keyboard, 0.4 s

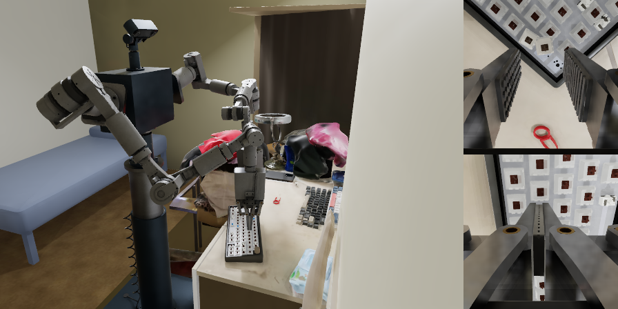R 59 596 952, 1 100 0, -100 1 4, 0. L 77 572 1094, 8 100 -1, -67 6 74, 33. Camera 639, 0 34 94, 100 0 0

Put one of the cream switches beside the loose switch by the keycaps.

L> a3 f12 s1 k1 q6
